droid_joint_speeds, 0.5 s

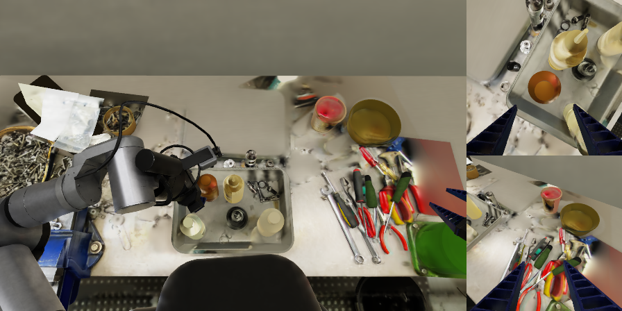R joints 83 -74 -66 -96 17 -61 2, 247 -510 235, 70 42 -58, 51 -86 -1, 57. L joints -71 58 -45 -122 82 85 75, 342 56 153, 17 -34 -92, -90 -44 0, 82. Camera 145 -24 866, 36 -3 -93, -8 -100 0

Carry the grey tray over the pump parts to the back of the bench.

[0.00, 0.00, 0.00, 0.00, 0.00, 0.00, 0.00, 0.46, 0.48, 0.21, 0.23, -0.21, -0.14, -0.25, -0.48, 0.21]
